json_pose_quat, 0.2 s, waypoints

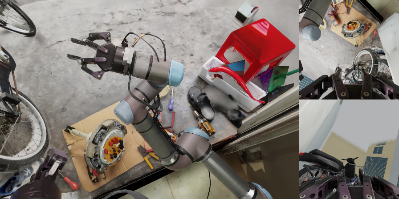R 683 167 753, 37 90 24, 82 -43 37, 41. L 393 270 719, 62 26 -74, -64 72 -27, 57. Camera 302 50 1138, 41 -11 -91, -26 -97 0
{"right": {"position": [0.683, 0.167, 0.753], "rotation": [0.303, -0.436, -0.438, -0.725], "gripper": 0.041}, "left": {"position": [0.393, 0.270, 0.719], "rotation": [0.359, -0.376, 0.854, -0.003], "gripper": 0.057}}

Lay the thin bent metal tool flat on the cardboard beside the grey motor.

{"right": {"position": [0.679, 0.190, 0.763], "rotation": [0.311, -0.431, -0.436, -0.726]}}
